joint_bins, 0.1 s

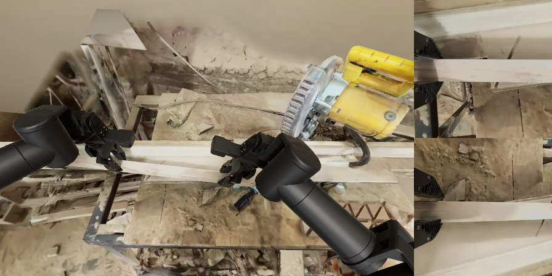R joints -70 -8 70 -86 1 50 74, 463 157 131, -6 43 -90, 94 33 10, 32. L joints 72 77 70 -118 2 34 -76, 338 507 131, 12 -5 -99, -94 -33 -9, 32. Camera 131 48 749, 57 29 -77, 45 -89 0

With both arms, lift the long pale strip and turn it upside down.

127 127 128 127 127 129 127 46 128 127 129 127 128 129 128 47
